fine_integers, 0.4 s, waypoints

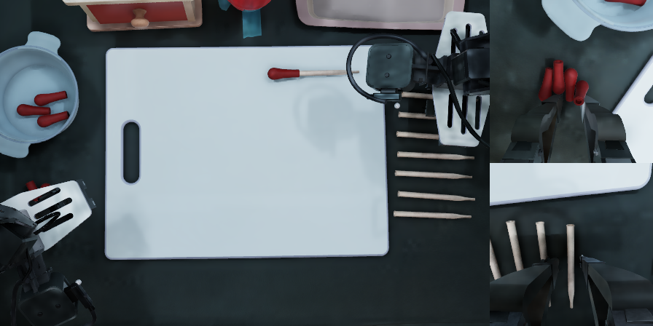R 0 -266 14, 0 1 -100, 99 -11 0, 16. L -139 221 17, 3 -4 -100, 43 -90 4, 19. Camera -129 -5 714, 7 -2 -100, -2 -100 2
41,-26583,1362,-23411,-20917,-134,1599,-13866,22065,1749,30229,6867,256,1870

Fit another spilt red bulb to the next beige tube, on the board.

-62,-26652,1356,-23363,-20890,-205,304,-12226,23180,1523,30258,6745,304,704
